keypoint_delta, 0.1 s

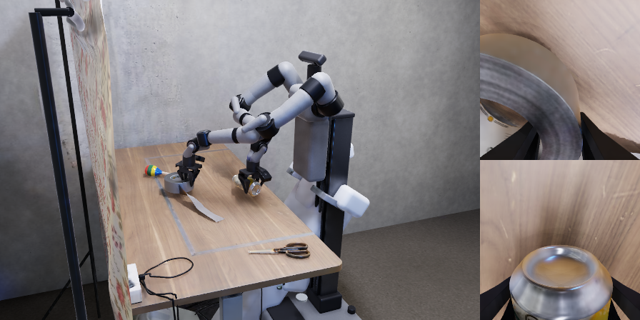R 54 764 1720, -1 100 -1, -84 -1 -55, 63. L -230 762 1785, -7 100 2, 90 7 -43, 33. Camera 818, 0 34 94, 100 0 0

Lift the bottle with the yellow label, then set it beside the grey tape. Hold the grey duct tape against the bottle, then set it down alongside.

R497501502465499479533499521 L500499500469498515529503486
